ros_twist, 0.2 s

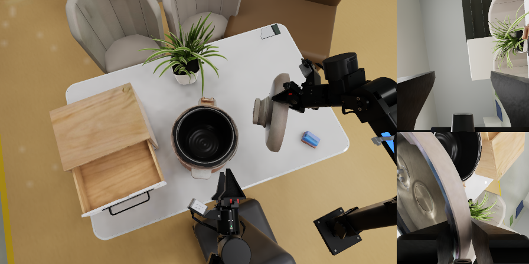R 435 -168 458, 48 47 -74, 38 65 66, 16. L 298 61 453, 93 -36 -1, 4 12 -99, 70. Camera 271 151 1064, 26 -11 -96, -39 -92 0

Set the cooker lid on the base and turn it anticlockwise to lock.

right_twist: {linear: {x: -0.094, y: 0.187, z: 0.099}, angular: {x: 0.14, y: -0.08, z: 0.36}}
right_gripper: {position: 0.000}
left_twist: {linear: {x: 0.000, y: 0.000, z: 0.000}, angular: {x: 0.00, y: 0.00, z: 0.00}}
left_gripper: {position: 0.071}
